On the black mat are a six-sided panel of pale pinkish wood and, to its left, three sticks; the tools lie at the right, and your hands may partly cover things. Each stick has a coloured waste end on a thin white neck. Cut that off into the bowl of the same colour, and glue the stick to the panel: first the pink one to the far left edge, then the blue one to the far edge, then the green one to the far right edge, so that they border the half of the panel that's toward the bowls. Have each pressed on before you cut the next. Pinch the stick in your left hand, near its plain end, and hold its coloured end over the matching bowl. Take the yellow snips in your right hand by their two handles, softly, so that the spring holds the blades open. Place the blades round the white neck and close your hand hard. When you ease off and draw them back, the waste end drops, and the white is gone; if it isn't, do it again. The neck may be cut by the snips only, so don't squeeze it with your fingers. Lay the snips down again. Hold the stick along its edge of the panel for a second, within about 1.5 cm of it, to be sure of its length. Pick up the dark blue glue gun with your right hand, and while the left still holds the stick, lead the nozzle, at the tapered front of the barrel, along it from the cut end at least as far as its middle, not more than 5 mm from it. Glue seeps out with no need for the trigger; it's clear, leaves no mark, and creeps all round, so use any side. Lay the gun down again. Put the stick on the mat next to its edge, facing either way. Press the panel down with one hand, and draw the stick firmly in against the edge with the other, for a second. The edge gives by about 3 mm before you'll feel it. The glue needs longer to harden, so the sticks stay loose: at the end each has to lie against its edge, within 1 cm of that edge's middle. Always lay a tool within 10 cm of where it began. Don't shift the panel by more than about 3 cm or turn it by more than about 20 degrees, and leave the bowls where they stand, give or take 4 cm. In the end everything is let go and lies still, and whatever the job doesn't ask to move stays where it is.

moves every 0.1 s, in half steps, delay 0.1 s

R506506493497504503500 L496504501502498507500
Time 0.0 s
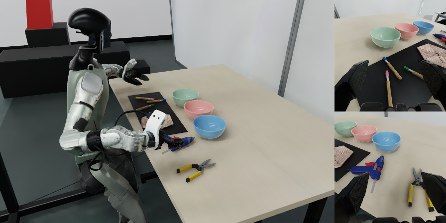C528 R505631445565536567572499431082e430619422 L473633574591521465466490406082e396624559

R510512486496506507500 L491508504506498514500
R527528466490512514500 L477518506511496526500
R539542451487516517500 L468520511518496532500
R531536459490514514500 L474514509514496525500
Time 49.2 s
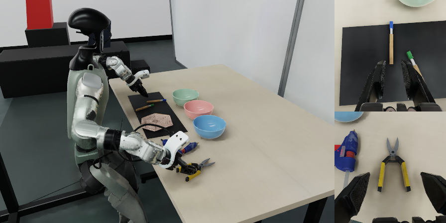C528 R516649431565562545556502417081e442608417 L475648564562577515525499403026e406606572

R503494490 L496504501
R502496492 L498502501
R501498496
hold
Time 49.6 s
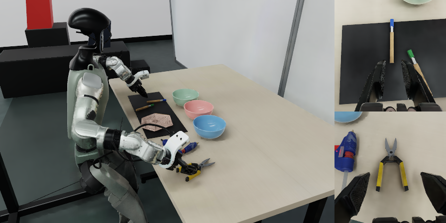C528 R517648430565562544555501417081e442608417 L475648564561578515525500403026e405606572

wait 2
R504514507 L509512505
R508530515 L517526507
R510546517 L516540509
R505556512 L510548507
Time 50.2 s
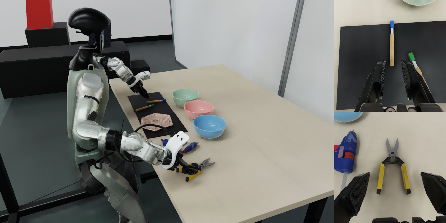C528 R517650431565561545556501417081e443610418 L477650565562577515525499403026e407608572

R503546505 L505538506
R501534502 L505526504
R502518501 L503512503
R501510502 L504504499
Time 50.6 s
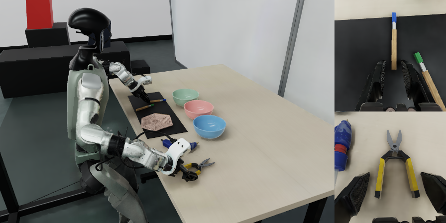C528 R518657432565562545556501417081e445613420 L477656566560578516525500403026e408612571

R501504502500500500472 L502500499501502498474
R501504504501500498472 L502500499501502498474
R501504502501500498483 L502500499501502498487
R501504504 L500500500501500498494
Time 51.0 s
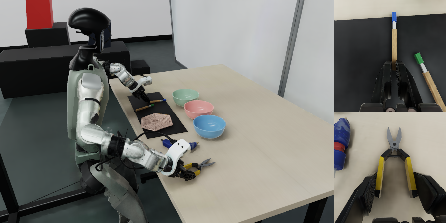C528 R518657432565562544556501417057e445614420 L478657566561578515525500403007e408612571

R501504502 L500500500500500500494
R499504502 L501500498500500500495
hold
R498494499494502498500 L499488496503508497495
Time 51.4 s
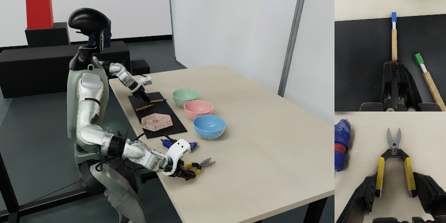C528 R518657433566561545556500417055e444614420 L478657566561577516525500403007e408612571

R498486499487504494500 L498474493506514493495
R498460501475506484500 L509444476513524485495
R501432504465508477500 L526418460516532480495
R506418516465504471500 L537422444518534480495
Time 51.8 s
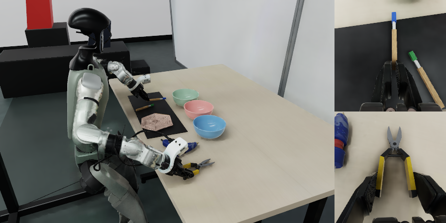C528 R516656432569564535553490416055e442612418 L478652563566574513516503401007e407610572

R509420528469502472500 L539438438517532486495e544502507
R507436525476502476500 L531464444512526493495
R502444530475502478500 L527480443513526500495
R500450535473502478500 L531484442515528500495
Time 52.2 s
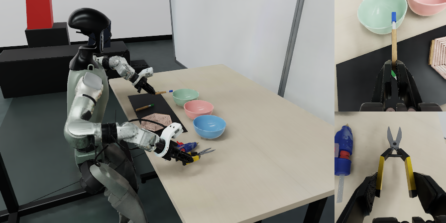C528 R517645435578559522548467419055e438607416 L486640553576565506498512401007e414609573

R498456537475500480500 L531490444512526501495
R497466541473500480500 L531498444513526506495
R495474544471500479500 L535498445517526507495
R495480546472498481500 L534496447515524504495
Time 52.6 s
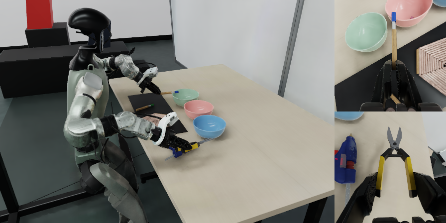C528 R516638441584552513542450425055e438606416 L493635543578563498481520404007e426610572

R494488548472496481500 L533502449517524507495
R494494548470496481500 L540498447519526508495
R493498546472496483500 L542496450517524507495
R491504545472496483500 L543500454518524509495
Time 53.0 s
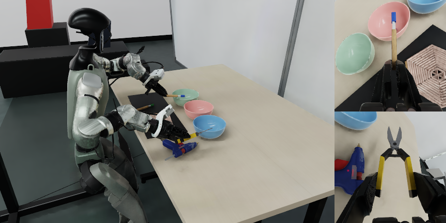C528 R516636451590544507537434434055e445609418 L500633532576565490465528411007e440609567

R490508547470496483500 L546500451520524510495
R493508546472496483500 L544496455519522508495
R493512546469494485500 L546500455520522510494
R493512546468492482500 L551500454520522510494
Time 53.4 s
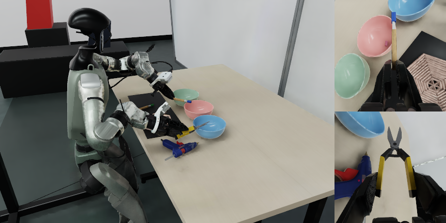C528 R516636459594535503531421447055e453614423 L507633522570570485450534420007e452605560

R493510544472492483500 L550498456519520508494
R495510540470492483500 L553502461520518510494e542442448
R498508535472492483500 L555500460518520509494e540440441
R499506533472490483500 L555498460518518509494
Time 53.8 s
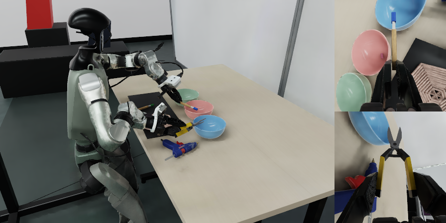C528 R515638467596526503526411462055e459620429 L515633513563576483437537432007e460598552

R498504520482494489500 L537502480513510504494
R500500515488496490500 L533498487512508503494
R501496511492496491500e517494507 L533496487512510503494
R503494511492496491500e517490505 L536490483512512503494
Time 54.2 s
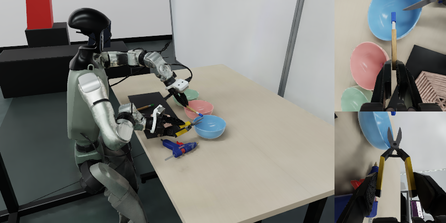C528 R515639471598521504521406473055e461621433 L521634508556581483428537441007e465592543

R499500510493496496500 L532492491512510501494
R498502508495496496500 L528492496510506501494
R500498508495496496500 L524490495509506498494
R502496507 L521488500507504496494
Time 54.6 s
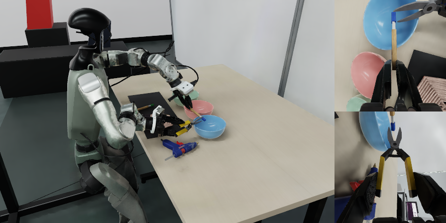C528 R515639472598519505520405477055e463620433 L524635504551584483423536448007e466589535

R503492505 L520488502507504498494
R503494505 L521490500509506498494
R503492505 L523490498511508499494
R503494505 L522488504511506499494
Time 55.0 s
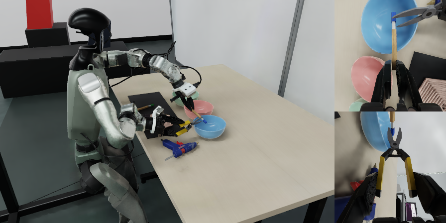C528 R515639472598519505519404479055e464620434 L526636503549586483420536451007e467589531

R501496502e511490499 L519484508507504496494
Re511490499 L514484510506500495494
L510484507504500495494
R498504499 L508484507504500495494
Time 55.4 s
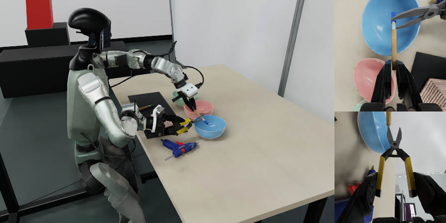C528 R515638473598517506518404478055e465619434 L527636503547587484419536454007e467589528

L510484503504500493494
L507488504504500495494
L507492506
L503496503
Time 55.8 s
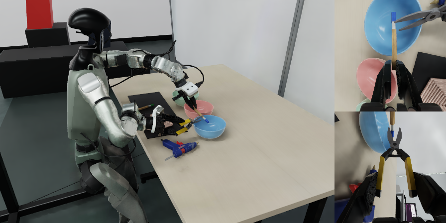C528 R515638473598518506518404478055e465619434 L528635503549586485419538455007e467588528

hold
hold
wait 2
R509500505
R518504511
